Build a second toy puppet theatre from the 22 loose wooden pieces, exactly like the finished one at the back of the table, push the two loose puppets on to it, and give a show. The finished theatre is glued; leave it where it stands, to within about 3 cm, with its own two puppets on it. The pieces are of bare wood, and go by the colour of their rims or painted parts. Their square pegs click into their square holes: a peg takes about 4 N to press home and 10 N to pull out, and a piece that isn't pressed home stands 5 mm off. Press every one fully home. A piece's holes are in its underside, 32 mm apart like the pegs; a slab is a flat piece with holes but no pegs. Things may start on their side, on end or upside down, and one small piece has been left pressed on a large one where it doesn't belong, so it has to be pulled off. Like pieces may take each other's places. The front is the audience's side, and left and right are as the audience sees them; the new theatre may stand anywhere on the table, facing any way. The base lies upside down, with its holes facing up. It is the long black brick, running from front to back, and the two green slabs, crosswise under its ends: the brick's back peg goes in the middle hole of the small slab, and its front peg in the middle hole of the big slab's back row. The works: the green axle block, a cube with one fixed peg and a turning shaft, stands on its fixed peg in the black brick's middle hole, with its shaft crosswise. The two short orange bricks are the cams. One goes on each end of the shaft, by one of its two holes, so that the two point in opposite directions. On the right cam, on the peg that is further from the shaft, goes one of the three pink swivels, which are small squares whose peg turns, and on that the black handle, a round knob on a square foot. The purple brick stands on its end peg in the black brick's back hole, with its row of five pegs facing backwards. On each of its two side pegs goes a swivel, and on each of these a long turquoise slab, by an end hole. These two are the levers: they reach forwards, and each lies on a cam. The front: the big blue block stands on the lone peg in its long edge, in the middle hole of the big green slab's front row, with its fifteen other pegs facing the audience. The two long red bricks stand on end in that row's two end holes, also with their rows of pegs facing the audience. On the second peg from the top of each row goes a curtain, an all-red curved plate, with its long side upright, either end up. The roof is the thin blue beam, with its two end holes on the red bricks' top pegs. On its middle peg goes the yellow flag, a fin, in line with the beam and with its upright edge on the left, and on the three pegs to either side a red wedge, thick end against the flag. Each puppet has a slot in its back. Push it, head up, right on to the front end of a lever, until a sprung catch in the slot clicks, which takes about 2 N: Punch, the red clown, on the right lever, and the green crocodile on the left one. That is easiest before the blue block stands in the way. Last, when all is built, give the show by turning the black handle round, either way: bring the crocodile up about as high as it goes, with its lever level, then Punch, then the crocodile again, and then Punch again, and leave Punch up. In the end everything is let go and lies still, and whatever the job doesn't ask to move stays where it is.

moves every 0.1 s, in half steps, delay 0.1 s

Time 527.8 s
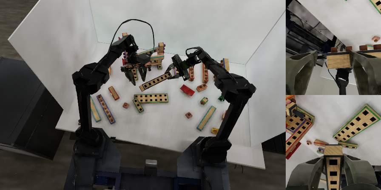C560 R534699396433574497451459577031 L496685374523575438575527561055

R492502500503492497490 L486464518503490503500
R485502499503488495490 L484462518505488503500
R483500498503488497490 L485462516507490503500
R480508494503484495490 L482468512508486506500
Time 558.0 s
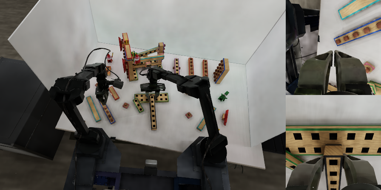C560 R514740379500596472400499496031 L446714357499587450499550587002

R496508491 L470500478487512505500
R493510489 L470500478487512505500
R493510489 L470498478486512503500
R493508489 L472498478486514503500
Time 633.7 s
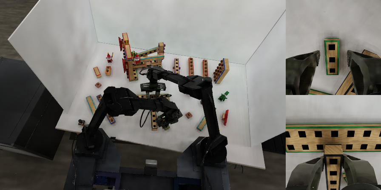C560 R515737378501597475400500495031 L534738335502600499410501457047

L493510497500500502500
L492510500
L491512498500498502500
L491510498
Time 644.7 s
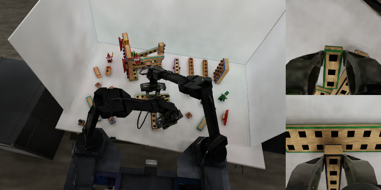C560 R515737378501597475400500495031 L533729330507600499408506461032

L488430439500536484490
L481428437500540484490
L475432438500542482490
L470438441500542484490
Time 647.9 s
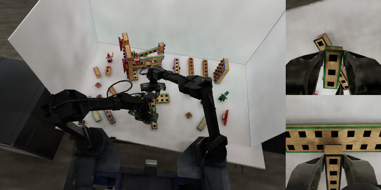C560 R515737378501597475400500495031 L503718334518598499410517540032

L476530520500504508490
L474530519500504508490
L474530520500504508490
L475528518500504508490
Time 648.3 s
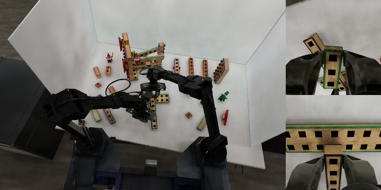C560 R515737378501597475400500495031 L499721338516599500411514542032

L477528516500504508490
L475530514498506509490
L473530515498504509490
L473528515497504507490
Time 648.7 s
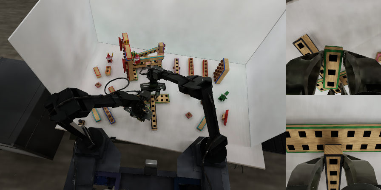C560 R515737378501597475400500495031 L495723341512599500412511545032

L471528515497504507490
L468530514496504509490
L470530513498504509490
L474528510498504509490
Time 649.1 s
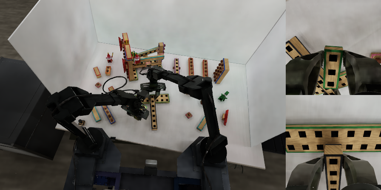C560 R515737378501597475400500495031 L491726344510600500413509548032

L471530509496504507490
L471530509496504507490
L469530507496504507490
L468530505496504507490
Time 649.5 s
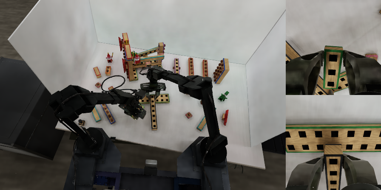C560 R515737378501597475400500495031 L486729346507600499414506550032

L471530507496504507490
L475528506496504507490
L476526504497504507490
L478524501497504507490
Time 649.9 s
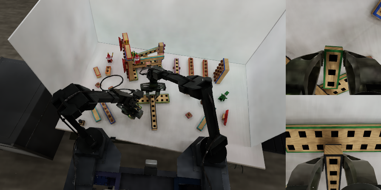C560 R515737378501597475400500495031 L482732347505600498415505553032

L478524501495502505490
L480522503495502505490
L486524501
L494524499
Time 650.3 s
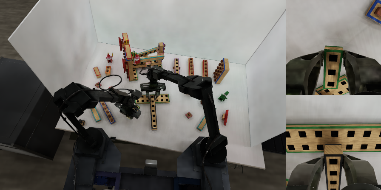C560 R514737378501597475400500495031 L479734348503600498416504554032

L493526497
L493524496
L493524496
L493524496
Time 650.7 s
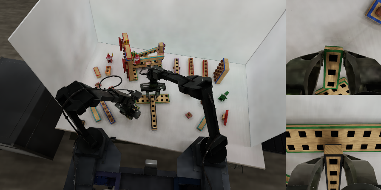C560 R514737378501597475400500495031 L479736349503600498416503554032

L495524497
L493524496
L495524495
L495522495
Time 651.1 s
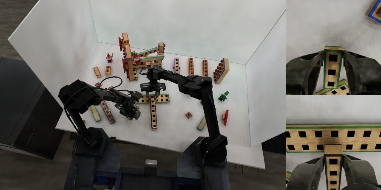C560 R514737378501597475400500495031 L479738349503600498416503555032

L492524494
L493524496
L492524494
L495520495
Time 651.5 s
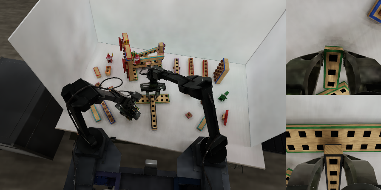C560 R514737378501597475400500495031 L479740349503600498416503555032

L492518494
L492514494
L492514494
L492514494
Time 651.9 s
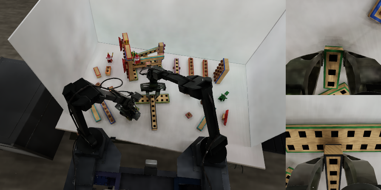C560 R515737378501597475400500495031 L479741349503600498416503555032

L495512497
L494512493
L495510495
L495512495
L495512495
L495512495
L494512493
L495512495
L494512493
L495512495
L494512493
L495512495
L494512493
L494512493
L495510495
L495512495
L494512493
L495512495
L495512495
L495512495
L495512495
L492516494
L492520492
L489524490
L492524492
L494522491497498505490
L490522492
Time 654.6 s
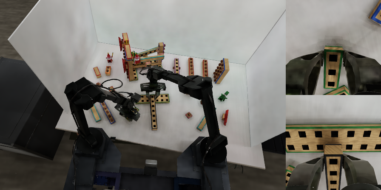C560 R515737378501597475400500495031 L478743348503600498416503554032

L489522490
L491522490
L494522491
L492522492
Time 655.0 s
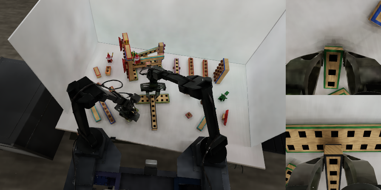C560 R515737378501597475400500495031 L477744348502600498416503554032

L494520491
L494520491
L494520491
L495520489
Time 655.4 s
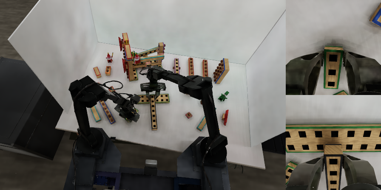C560 R515737378501597475400500495031 L477746348502600498416502554032

L495520489
L495518489
L494514491
L494512491
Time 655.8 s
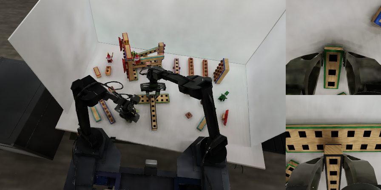C560 R515737378501597475400500495031 L477747348502600498416502554032

L496512491
L493514489
L494514491
L494512491
L496510491
L495512489
L496510491
L494512491
L496512491
L496510491
L495512489
L496510493
L496510493
L496510491
L496510491
L496510493
L496510491
L496510491
L494510491
L496510491
L496510493
L494512491
L494512491499498502525
L496512491499500502525
L494512491497500505521
L498510490
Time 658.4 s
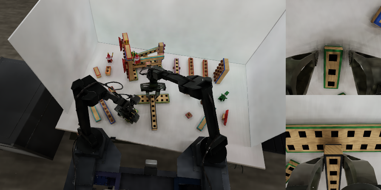C560 R515737378501597475400500495031 L477747348502600499416502554053

L495510489
L498510490
L498510492
L498512490
L498510492
L500498498498500500500
L498486500498498500500
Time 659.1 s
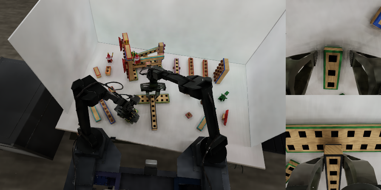C560 R515737378501597475400500495031 L477747348501600499416502554055

L499478506
L498474509500496500500
L500482510
L499484515502494500500
